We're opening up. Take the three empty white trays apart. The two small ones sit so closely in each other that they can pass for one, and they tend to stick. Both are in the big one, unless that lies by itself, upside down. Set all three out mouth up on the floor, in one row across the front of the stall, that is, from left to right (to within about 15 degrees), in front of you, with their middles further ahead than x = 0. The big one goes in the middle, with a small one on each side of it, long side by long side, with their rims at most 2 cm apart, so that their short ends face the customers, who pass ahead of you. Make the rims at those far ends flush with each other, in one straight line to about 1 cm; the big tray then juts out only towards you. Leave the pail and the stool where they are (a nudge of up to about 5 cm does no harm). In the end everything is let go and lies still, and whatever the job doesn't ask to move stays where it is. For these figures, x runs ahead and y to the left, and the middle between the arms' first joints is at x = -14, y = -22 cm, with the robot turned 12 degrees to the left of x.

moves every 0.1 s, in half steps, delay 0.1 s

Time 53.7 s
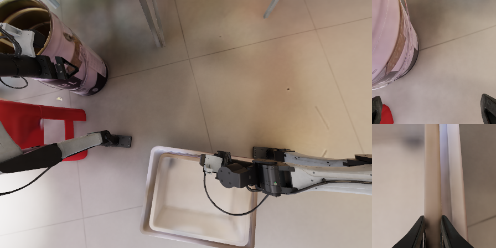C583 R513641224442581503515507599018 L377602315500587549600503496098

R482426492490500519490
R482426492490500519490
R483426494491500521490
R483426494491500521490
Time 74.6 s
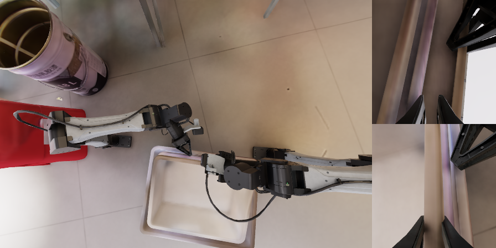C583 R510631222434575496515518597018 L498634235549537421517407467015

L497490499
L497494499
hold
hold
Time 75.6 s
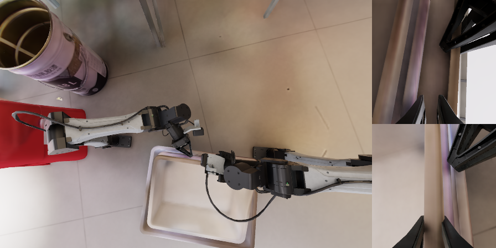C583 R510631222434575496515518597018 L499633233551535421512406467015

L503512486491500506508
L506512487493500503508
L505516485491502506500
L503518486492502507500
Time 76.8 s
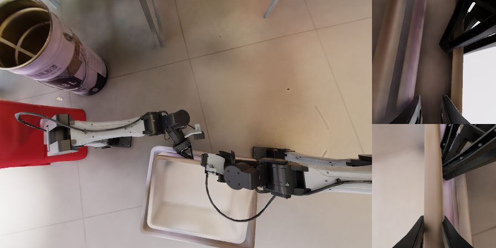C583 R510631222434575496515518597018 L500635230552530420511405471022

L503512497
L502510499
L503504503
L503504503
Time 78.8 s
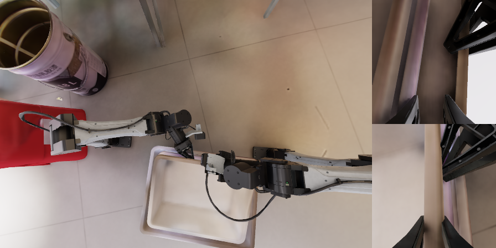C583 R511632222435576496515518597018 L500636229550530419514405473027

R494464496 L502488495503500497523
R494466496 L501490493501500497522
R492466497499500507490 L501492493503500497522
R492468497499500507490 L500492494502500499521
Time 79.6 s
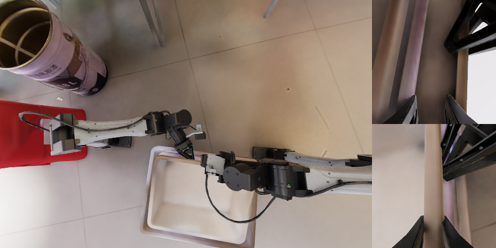C583 R511631222437577497515517597018 L501635229550530419513405473030

R493474499499502507490 L498496494502502499520
R491476499497502508490 L498496494502500499519
R492478501497502508490 L497498497501500497519
R493478499497502508490 L497500497502500499519
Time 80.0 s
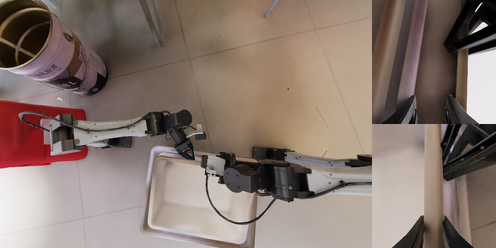C583 R511630222437578497514516598018 L501635229550530419513405473031

R493480499497502508490 L497500497502500499518
R493482499497502508490 L497500497502500499518
R493482499496502506490 L497502499502500499518
R494484500496502506490 L497502499502500499518
R494484500496502506490 L497502499502500499518
R494486502498502505490 L498504501502500499517
R494486502498502505490 L498504501500500500517
R496488502 L498504501500500500517
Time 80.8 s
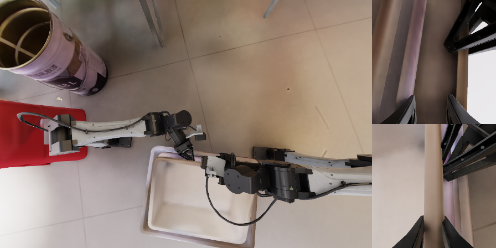C583 R511630221437577496514516598018 L501634229550530419513405473033

R497488503 L498506501500500500517
R497490503 L500506500500500500517
R497490503 L500506500500500500517
R497490503 L500506500500500500517
R497490503 L500506500500500500516
R499492503 L500506500500502500516
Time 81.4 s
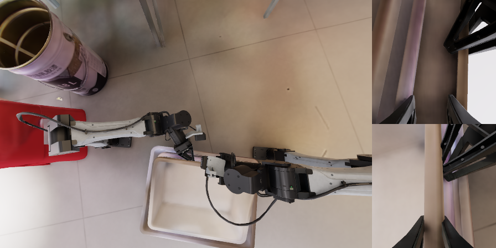C583 R511629221436577496514517598018 L501634229551530419513405473033

R499492503 L500506500500502500516
R499492503 L501506502500502500516
R498492501 L501506502500502500516
R498494501 L501506502500500500516
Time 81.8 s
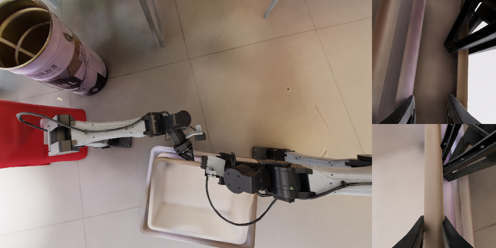C583 R511629221436577495514518597018 L500634228551530419512405473034

R499494503 L501506502500500500516
R499494503 L501506502500500500516
R499494503 L501506502501500502516
R499494503 L501506502501500502515
R499496503 L501506502500500500515
R499496503 L501506502500500500515
R501496502 L501508502501500502515
R501496502 L501508502501500502515
R501496502 L501506502500500500515
R501496502 L501506502500500500515
L501508502501500502514
R498498501500500500514 L501508502501500502514
R496500502500500500509 L501508502501500502514
R491506499497498497506 L501508502501500502514
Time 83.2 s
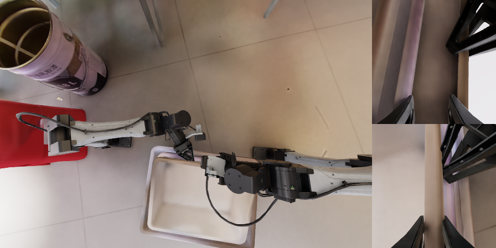C583 R509623222430572496514519597024 L501634229551530419512405472036

R509588485494492468500 L500504500498502501513
R509646479493490451500 L500502500498502501512
R512654476494488448500 L500502500498502501512
R517644472496486452500 L502504499499502503512
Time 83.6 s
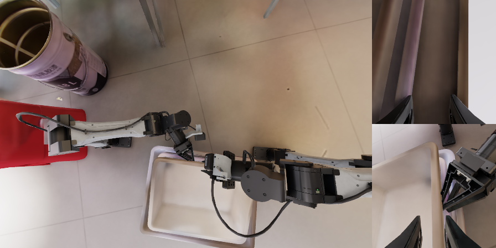C583 R506611225422562498515522596026 L501634229551530420512405472038

R519640473496486454500 L502504499499500503512
R519640473496486452500 L504502500498500501512
R519640473496486454500 L504498500499498503511
R509634475493488455500 L504498500499498503511
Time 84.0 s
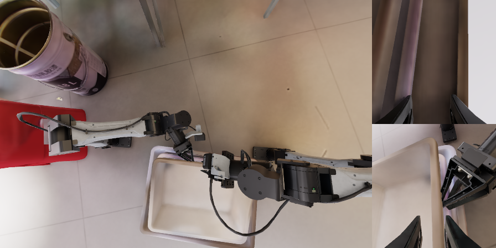C583 R506614224424565496515523596026 L500635228550530419511405472039

R504614479491488463500 L504498500499498503511
R500586485491490471500 L504498500499498503511
R501564487489492479500 L504498500499498503510
R499554492490494480500 L503498503499498503510
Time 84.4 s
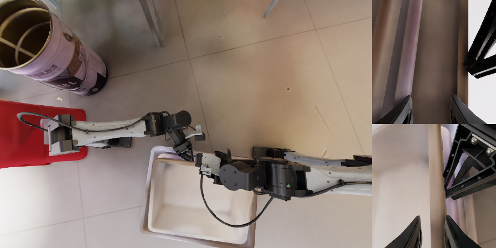C583 R505625221433574490514526596026 L500635228550530419511405472039

R496552491490494480500 L503498503499498503510
R494544491490494485500 L503498501499498503510
R497532493493496488500 L503498501499498503510
R500526496495496489500 L503498501499498503510
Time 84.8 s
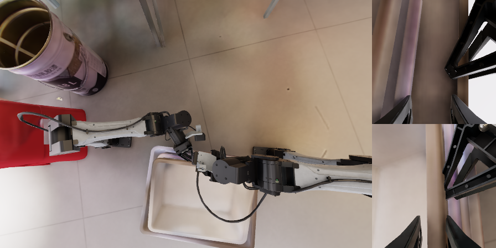C583 R504629221437576485513529595026 L500635228550530418511405472040

R500524496498498490500 L503498503498498501510
R504528498498498490500 L503498501500498500510
R504528498498498490500 L503498501500498500510
R504528498498498490500 L501498502500498500509
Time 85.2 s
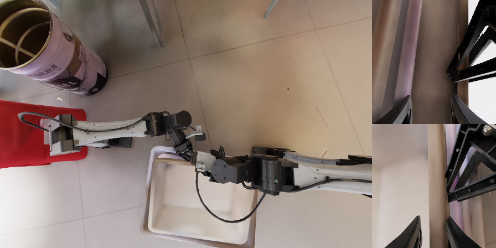C583 R503629220437576484512531594026 L500635228550529418512404473040

R504526498499500492500 L501498502500498500509
R504516498 L501498502502498499509
R504510500 L501498502502500499509
R504510500 L501498502502500499509
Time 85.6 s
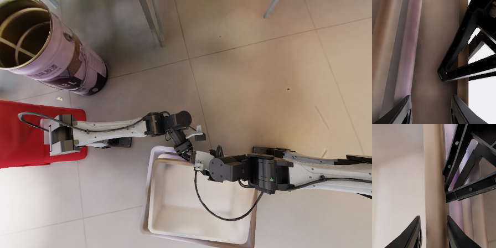C583 R503631220439578483513531594026 L500635228550529418512404473040

R504510498 L501498502502500499509
R504510500 L501498502502500499509
R504510498 L501498502502500499509
R504510498 L502500504501500497509
R502508499 L502500504501498497509
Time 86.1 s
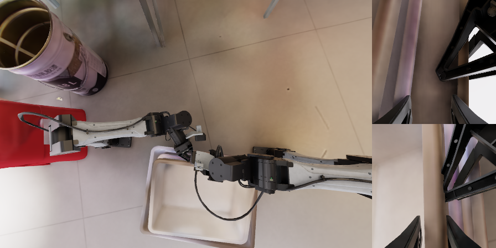C583 R504631220440578483513531594026 L500635228549530418512405473041

R502504499 L502500504502498499509
L501500502500498500509
L502500504502498499509
L501500502502498499509
L501500502502498499509
R499498503502500499474 L501500502500500500509
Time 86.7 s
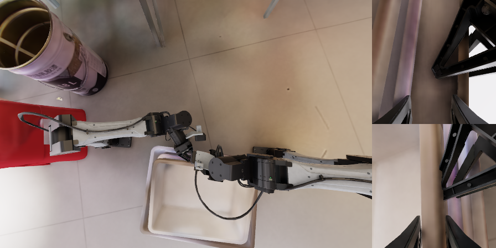C583 R504632220440578483513531594026 L500635228549530418512405473041

R499500503502500499474 L501500502500500500509
R499500503502500499484 L501500502500500500509
R499498503502500499484 L501500502500500500509
R499500503502500499484 L501500502500500500509
L501500502500500500509
L501500502500500500509
L501500502500500500509
L501500502500500500509
L501500502500500500509
L501500502500500500509
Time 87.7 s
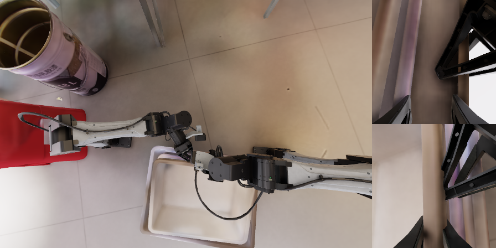C583 R504632220441578482513531594017 L500635228550530418512405472041

L501500502500498500508
L501498502500498500508
L500498504500498500472
L499498507500498500472
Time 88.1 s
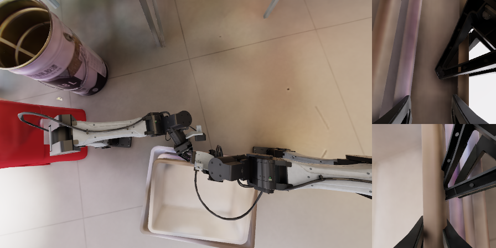C583 R504632220441579482513531594017 L501635229551531419513405472036

R498496501 L483488518497504497484
R498496501 L467476526494508496500
R498496501 L463466552492506490494
R498496501 L464452564493504483494
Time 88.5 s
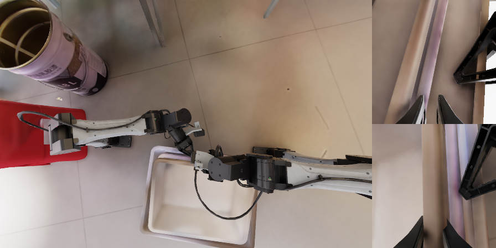C583 R504632220441579482514531594017 L500639234553538424523407471013

R498496501 L463442558493506477500
R498496501 L469436556493502473500
R498496501499500503490 L471436557495498472500
L471442561493494477500
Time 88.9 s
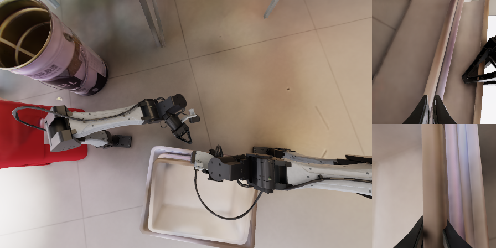C583 R504632220441579482514531594017 L498640248560539430527408472008

L470454534492502480500
R499498498496500502490 L468464532491500482500
R499498498494500502490 L464470538490496485500
R499500498493500503490 L458474556488490487500
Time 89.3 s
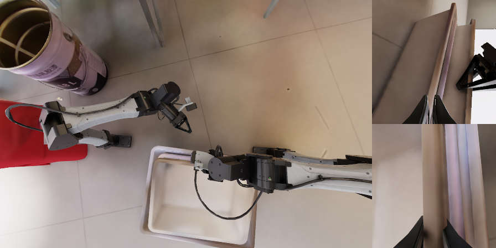C583 R504632220441579482514531594017 L497637260569537438526407473008

R499500498493500503490 L462474535489496489500
R501500497488500503490 L461474531491496489500
R500500496486500502490 L459476536491492489500
R500500496482500503490 L455476553491486489500
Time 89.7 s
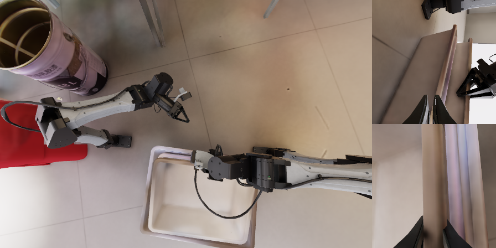C583 R504633220441579482513532594017 L494638272576537446529407478008

R500500496484500502490 L460478534491492489500
R501498493482500503490 L457478528492494490500
R502496488479502502490 L454480531492492490500
R502496488476502503490 L449480549493486488500
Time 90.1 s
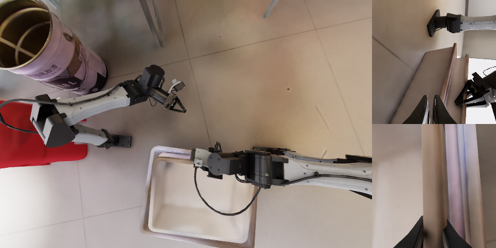C583 R504634221441578480513533593017 L490638283583536457532407483008

R503492486477502503490 L457478528493494488500
R502492484474502504490 L453480523494494490500
R501490482471500503490 L450480527494492490500
R503490481469500504490 L444480542495486489500
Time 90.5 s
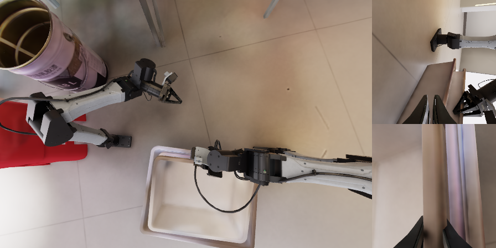C583 R504635222441577478513536592017 L484639294588535468533406488008

R503486481473500502490 L455480523495492489500
R503486481471500503490 L451482518495494489500
R502486480471500503490 L446482522495492489500
R502488480469500504490 L437482536495486487500
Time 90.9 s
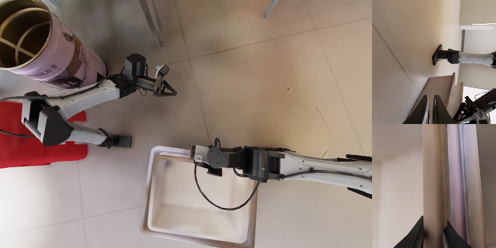C583 R504636222440576475513540591017 L478639304591535480534406493008

R502486480471502503490 L453480517497494488500
R502484480473500502490 L451482511495494489500
R502484480476500503490 L445482514497492488500
R502482480477500503490 L433482527497486488500
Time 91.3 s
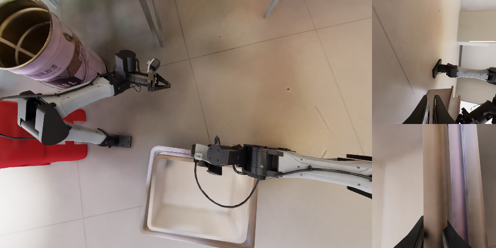C583 R504636222440575472513543589016 L470639314594534493534406498008

R502482480477500503490 L450482510497494488500
R502482480481500501490 L451484507497494488500
R503480481482500503490 L445484507497492488500
R503480481484498502490 L435484516498488490500
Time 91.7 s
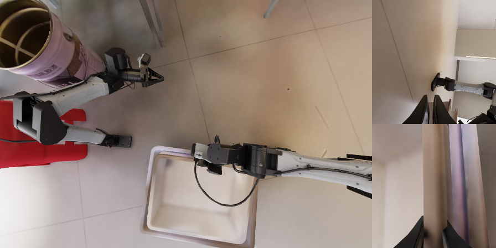C583 R504637222440574471514546588016 L461640322594533506533406504008

R503480481486498502490 L450482503500494489500
R502478484488498503490 L457482496502498488500
R503480486491496504490 L463484489500500489500
R502480488493496505490 L463486489500500489500
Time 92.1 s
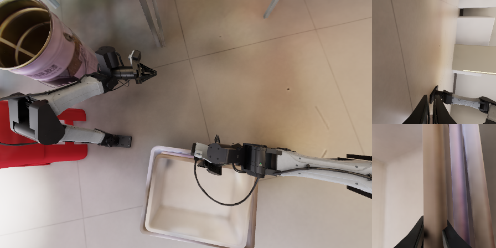C583 R504637221440574468516550585016 L453640329593532517531405509008

R501482491498496505490 L470484484502502488500
R500484496500496504490 L476484479503504490500
R499486498 L481484475501506491500
R499486498 L483482474503508490500
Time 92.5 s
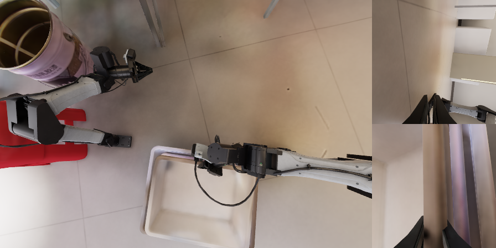C583 R504636219440572465515552584016 L448640332592532524530405512008

R500488500 L483482474503510490500
R498492501 L485484474503510490500
R496494502 L487484473503510492500
R496494502 L492484469503512492500
